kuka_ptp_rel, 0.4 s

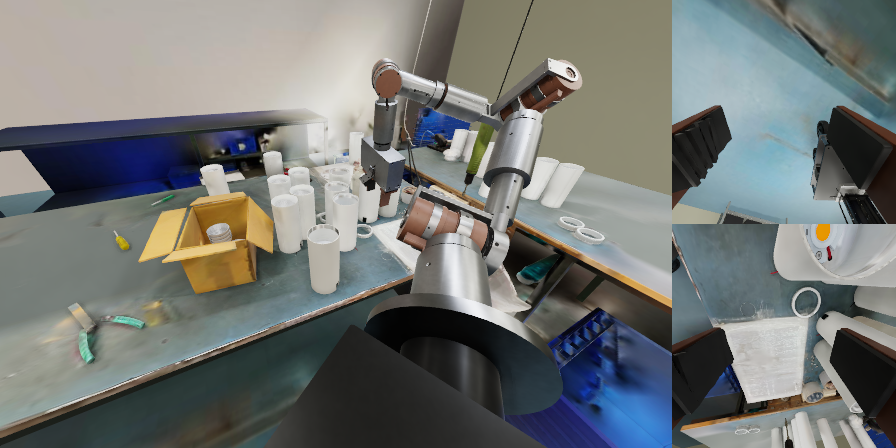R joints 105 31 -75 -107 121 109 -24, 364 -616 205, 6 -18 -98, 83 -54 15, 72. L joints -118 -65 105 -115 -40 130 -44, 579 454 -47, 2 1 -100, 0 -100 -1, 72. Torso joints 310. Base. Head -54 34. Camera 116 -59 514, 48 -67 -57, -81 -58 0

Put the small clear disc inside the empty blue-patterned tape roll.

R: PTP_REL {A1 15.62, A2 -0.47, A3 -21.35, A4 -8.17, A5 -0.07, A6 -6.82, A7 -3.49}
